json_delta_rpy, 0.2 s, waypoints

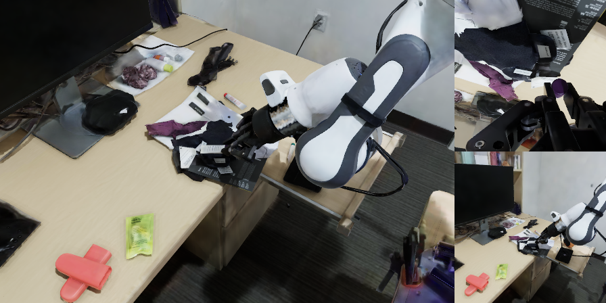R 548 -172 104, 65 14 -75, -35 93 -13, 17. Camera 238 341 763, 35 -57 -75, -85 -52 0

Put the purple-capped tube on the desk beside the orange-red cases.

{"arm": {"position": {"x": 94.4, "y": 115.0, "z": -11.1}, "rotation": {"roll": 3.2, "pitch": -2.5, "yaw": 7.3}, "grip": 0.00}}
